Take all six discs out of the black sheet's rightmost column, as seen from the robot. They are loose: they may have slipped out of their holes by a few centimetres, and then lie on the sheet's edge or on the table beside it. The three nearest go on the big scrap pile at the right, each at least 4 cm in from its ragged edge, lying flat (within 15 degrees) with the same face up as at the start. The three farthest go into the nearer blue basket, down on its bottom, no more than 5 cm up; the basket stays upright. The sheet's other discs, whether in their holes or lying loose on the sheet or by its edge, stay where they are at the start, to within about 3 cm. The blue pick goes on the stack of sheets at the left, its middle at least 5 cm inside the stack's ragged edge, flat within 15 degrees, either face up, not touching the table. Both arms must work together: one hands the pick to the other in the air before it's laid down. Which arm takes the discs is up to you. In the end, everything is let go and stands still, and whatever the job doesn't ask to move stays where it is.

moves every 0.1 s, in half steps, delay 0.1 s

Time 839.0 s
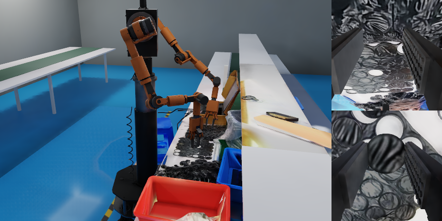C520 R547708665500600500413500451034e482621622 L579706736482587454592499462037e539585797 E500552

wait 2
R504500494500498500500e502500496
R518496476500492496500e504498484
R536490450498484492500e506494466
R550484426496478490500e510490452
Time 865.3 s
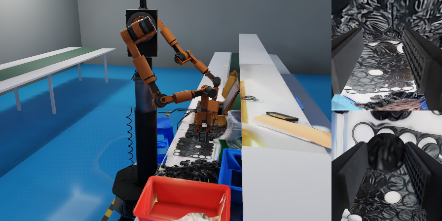C520 R557695657499600501400499504034e491618618 L579706736481587454592499462037e539585797 E500552

R508500480498488496500e498498484
R514500468498482496500e498496478
R518498458500478494500e496496470
R522496450498474492500e492494464
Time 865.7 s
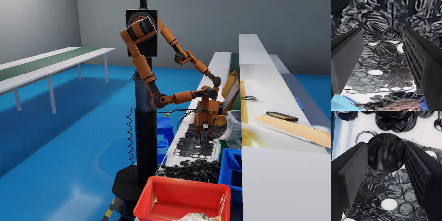C520 R560695650503600500400503491034e490617613 L579706736481587454592499462037e539585797 E500552

R524496442496470492500e492492458
R526492438496466492500e492490454
R526488430496464490500e488488450
R528486426494462488500e486486448
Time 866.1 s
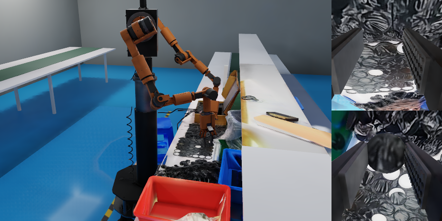C520 R565693637510600499407509465034e488615604 L579706736481587454592499462037e539585797 E500552

R528484424492460488500e486484448
R528480424490458490500e488482448
R526478422488458490500e488478448
R526474422488460488500e484478448
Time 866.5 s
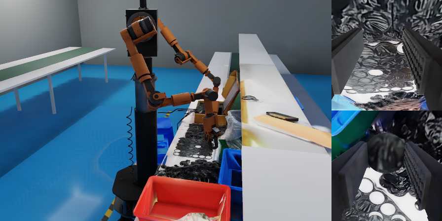C520 R571689621519598497424512436034e485611593 L579706736481587454592499462037e539585797 E500552

R526470422486460488500e484476448
R522470428486460490500e486476452
R520470432486462492500e486476456
R518470436484466492500e488476460
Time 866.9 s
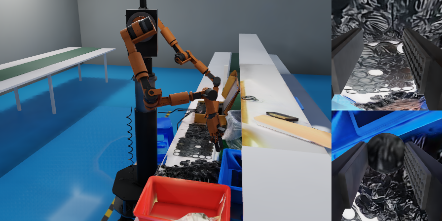C520 R576683606528596494448510415034e481606583 L579706736481587454592499462037e539585797 E500552

R518470442486468492500e486478464
R514474450488472494500e488480470
R510476458488476496500e490482474
R510480466490480496500e492484478
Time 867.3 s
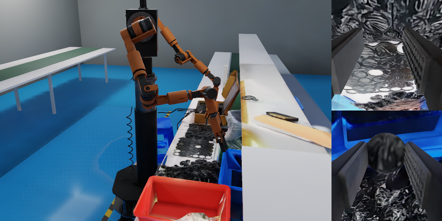C520 R579677595534594492469503405034e479602576 L579706736481587454592499462037e539585797 E500552

R508486476494486496500e494490484
R504492486496492498500e496494492
R500498494e500498498
hold
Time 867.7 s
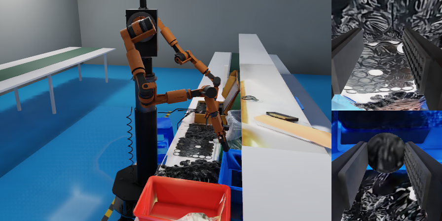C520 R580674592536593491475501403034e478600574 L579706736481587454592499462037e539585797 E500552

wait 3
R506506498e504504504
R518516496e510508510
R532532494504502498500e518512518
R544546492506502498500e524516524
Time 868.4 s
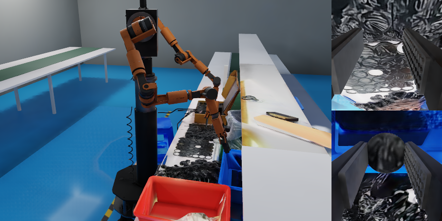C520 R583678590536593492475501403034e480601576 L579706736481587454592499462037e539585797 E500552

R550560488504502498500e534520532
R552570488e538520538
R550578492502502498500e542520544
R546582492e544520546
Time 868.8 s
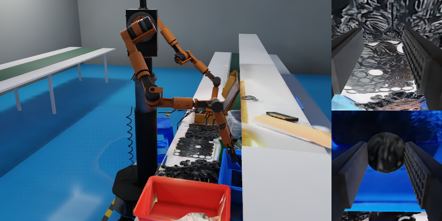C520 R594693587537593493474504404034e487605583 L579706736481587454592499461037e539585797 E500552

R534586492e544516548
R526582496e544514546
R518578498498500502500e542510544
R510570500496498504500e538508540
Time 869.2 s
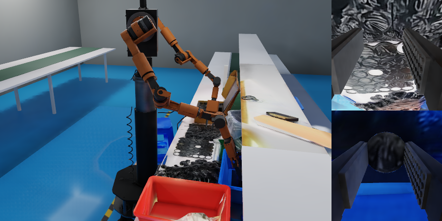C520 R600711586537593493474503404034e495607592 L579706736481587454592499461037e539585797 E500552

R506556504e530506534
R500542504498500502500e520504526
R500522504e512502514
R502508502e504502506
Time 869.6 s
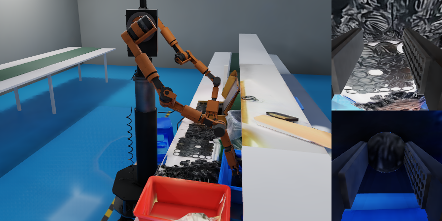C520 R600719587536593492475501403034e501608598 L579706736481587454592499461037e539585797 E500552

hold
hold
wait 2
R500502500498500500512
R500502500498500500512
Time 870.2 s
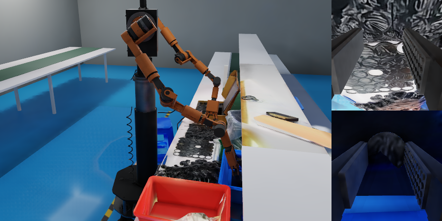C520 R600720586535593491475500403036e501608599 L579706736481587454592499461037e539585797 E500552

R500500500500500500509
hold
hold
hold
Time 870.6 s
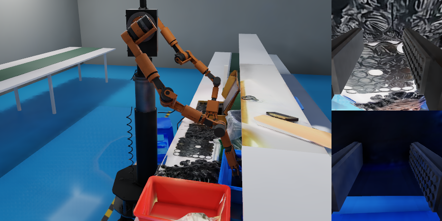C520 R600720586535593491475500403044e499609597 L579706736481587454592499461037e539585797 E500552

hold
R490478504
R482456504
R470430504
R454414506
R452406506
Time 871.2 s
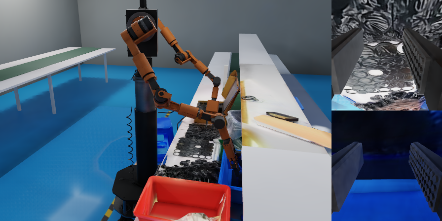C520 R596705590536593492475501403044e491608591 L579706736481587454592499462037e539585797 E500552

R456406508
R454408506
R456404508
R454406506
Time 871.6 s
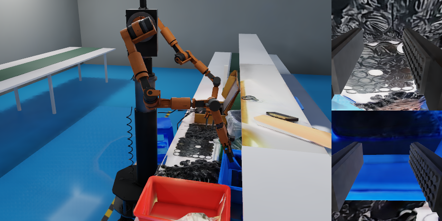C520 R586684591536593491475500403044e481606583 L579706736481587454592499462037e539585797 E500552

R454406506
R474448504
R492490500
hold
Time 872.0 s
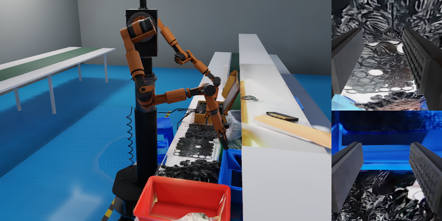C520 R580672591536593491475500403044e477603578 L579706736481587454592499462037e539585797 E500552

hold
hold
R482532530500492506500e498512516
R430608610496468522500e492544558
R366674702494442538500e482572610
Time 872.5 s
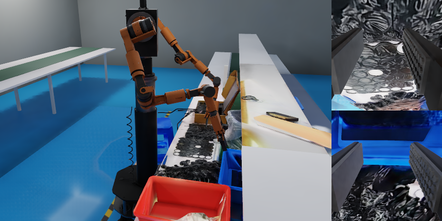C520 R574682601530595492486497401044e476606583 L579706736481587454592499462037e539585797 E500552

R406612642498464526500e488548578
R384602670500456526500e480546594
R323626736498428534500e464556638
R378576664502456522500e474534592
